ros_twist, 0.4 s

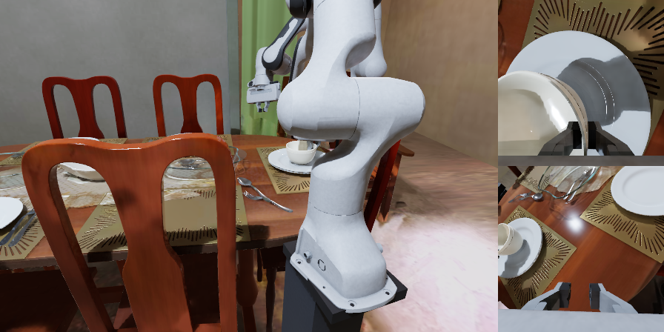R 436 -266 160, -9 33 -94, 90 -38 -22, 22. L 149 -72 66, 13 16 -98, -63 -75 -20, 5. Camera -32 1017 465, 36 -84 -40, -92 -39 0

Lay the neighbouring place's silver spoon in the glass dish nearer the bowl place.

right_twist: {linear: {x: 0.000, y: 0.000, z: 0.000}, angular: {x: 0.00, y: 0.00, z: 0.00}}
right_gripper: {position: 0.023}
left_twist: {linear: {x: 0.000, y: 0.000, z: -0.001}, angular: {x: 0.01, y: 0.00, z: 0.00}}
left_gripper: {position: 0.027}
